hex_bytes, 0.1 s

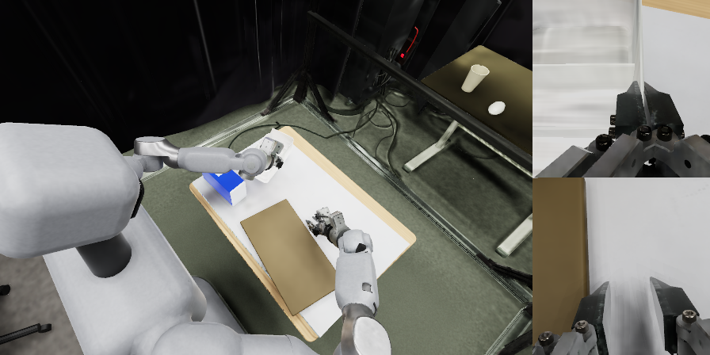R 176 1080 519, -33 71 63, 88 -1 47, 31. L 60 1006 773, 36 71 61, 83 5 -55, 3. Camera 1100, 0 83 56, 100 0 0

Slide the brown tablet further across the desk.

7EB79780D800800800A78800800800800800800FFF
